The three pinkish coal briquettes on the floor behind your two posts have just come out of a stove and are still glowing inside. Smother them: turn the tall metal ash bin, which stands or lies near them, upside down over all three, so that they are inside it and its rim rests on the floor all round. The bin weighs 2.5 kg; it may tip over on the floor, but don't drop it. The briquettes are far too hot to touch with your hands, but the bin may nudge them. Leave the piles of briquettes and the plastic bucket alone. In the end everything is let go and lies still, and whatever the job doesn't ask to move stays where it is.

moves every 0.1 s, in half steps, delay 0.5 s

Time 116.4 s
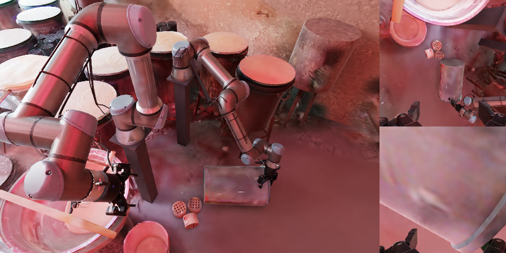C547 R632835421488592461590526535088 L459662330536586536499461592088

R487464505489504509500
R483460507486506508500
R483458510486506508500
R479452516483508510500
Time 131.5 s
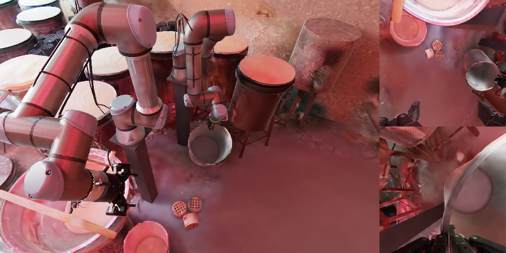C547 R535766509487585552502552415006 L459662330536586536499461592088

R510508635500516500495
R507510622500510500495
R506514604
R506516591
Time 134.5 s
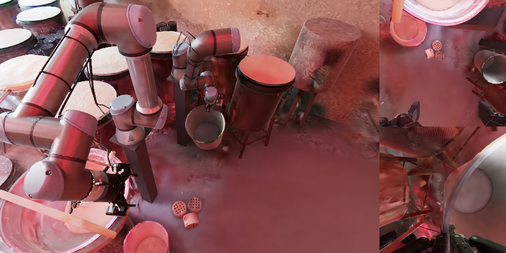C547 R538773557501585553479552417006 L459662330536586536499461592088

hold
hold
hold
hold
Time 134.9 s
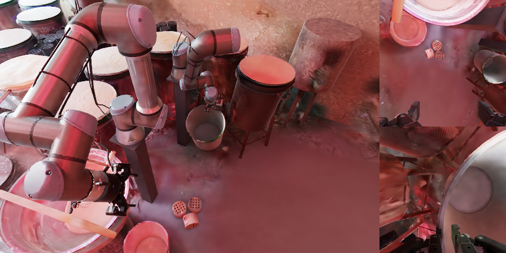C547 R538772557501585553479552417018 L459662330536586536499461592088

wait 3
R499498494
R498498488503500498500
R492500470508500498500
R489500451510500497500
R484504424516500496500
R480506403520500495500
R475512379525502495500
R471518360527502494500
R466522347527500494500
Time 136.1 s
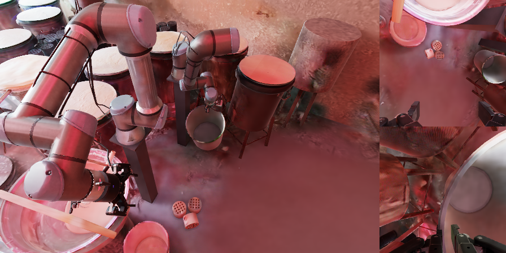C547 R538773556501584554479553418017 L459662330536586536499461592088

R461526338527500494500
R457530338526498497500
R455536339524496498500
R455542339522494499505
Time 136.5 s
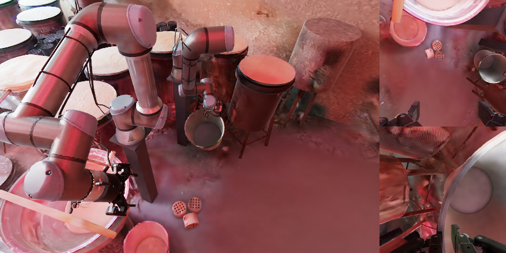C547 R536774545502579561480560422017 L459662330536586536499461592088

R455548344521494500505
R456556345517494502507
R457562347515494503507
R459572351513494502507
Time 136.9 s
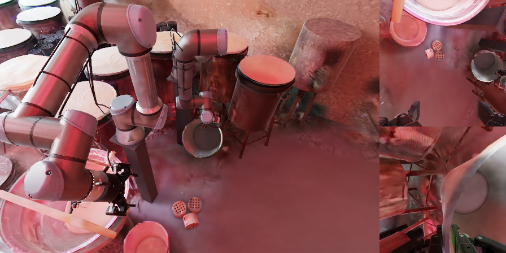C547 R532778526504572569482568429017 L459662330536586536499461592088

R459578353511492503505
R461586357511492503506
R461594361509492504506
R464600367509494504507
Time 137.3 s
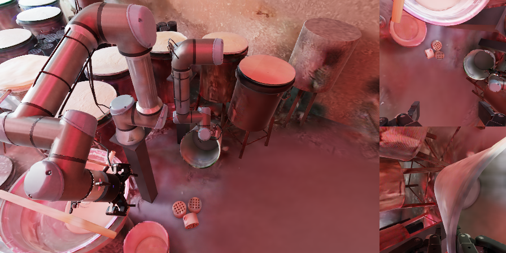C547 R526783506502567575483574435021 L459662330536586536499461592088

R464606371508494502506
R467608381508494502507
R469610389508494502506
R473606403508496502506
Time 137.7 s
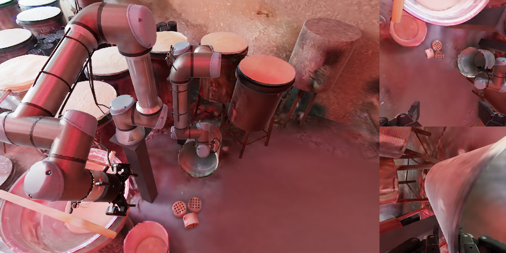C547 R521793488499563578484577438027 L459662330536586536499461592088

R477600414507498501505
R480588428507498501505
R484578440506498499500
R487566452
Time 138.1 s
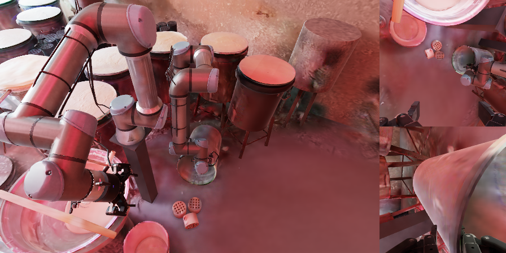C547 R517804473496561579485578439032 L459662330536586536499461592088

R490558462
R492548470504500500500
R492542474
R493538479506500499500
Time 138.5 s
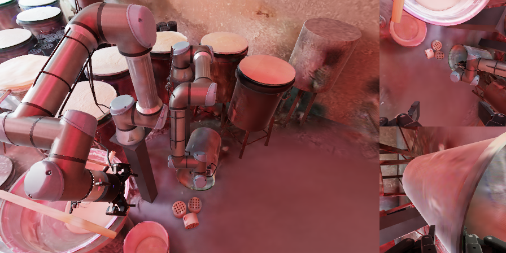C547 R514818460494558581485580441038 L459662330536586536499461592088

R494536481
R495532482504500500508
R496528484504500500508
R500512479502500499511
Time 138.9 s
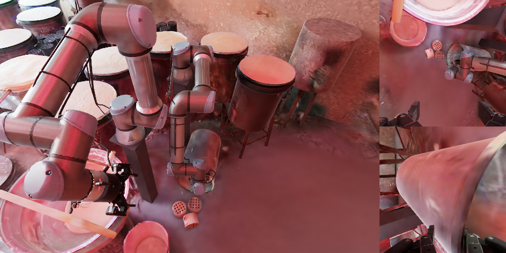C547 R513825455494557582486580442040 L459662330536586536499461592088

R501496474502500499511
R503482464502500499509
R502472460502500499506
R504468459502500499507
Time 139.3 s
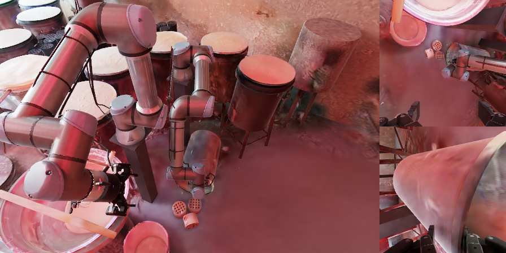C547 R512829452494556583486581444040 L459662330536586536499461592088

R506466458500500500506
R506470467
R506476474
R505484484
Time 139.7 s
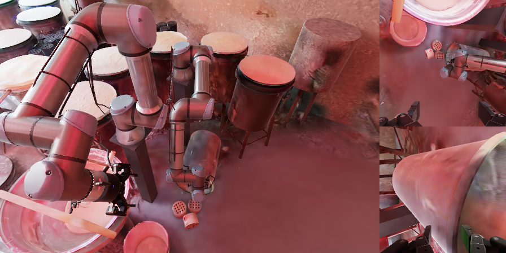C547 R511830449494556583486582444049 L459662330536586536499461592088

R504490491
R502496496
hold
hold
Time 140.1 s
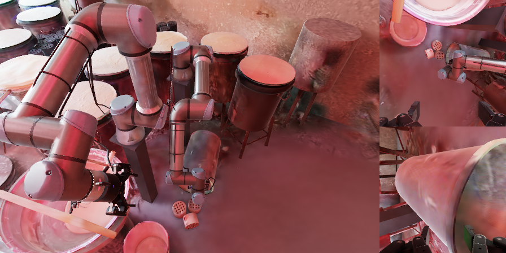C547 R512826443494556583486582444056 L459662330536586536499461592088

hold
hold
hold
hold
